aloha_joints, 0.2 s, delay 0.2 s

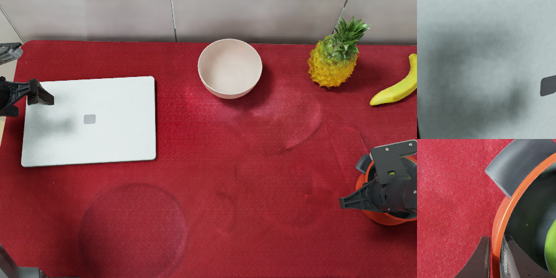R joints -7 77 -23 15 24 -34, 223 -309 78, 30 9 -95, 21 -98 -2, 6. L joints 30 129 -90 -33 63 41, 418 405 71, 18 -43 -88, 5 -89 44, 100. Camera -10 11 961, 37 0 -93, 1 -100 0
[0.526, 2.256, -1.572, -0.582, 1.097, 0.707, 1.00, -0.125, 1.352, -0.408, 0.260, 0.411, -0.588, 0.07]

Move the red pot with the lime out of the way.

[0.526, 2.256, -1.572, -0.582, 1.097, 0.707, 1.00, -0.168, 1.384, -0.383, 0.316, 0.344, -0.689, 0.00]
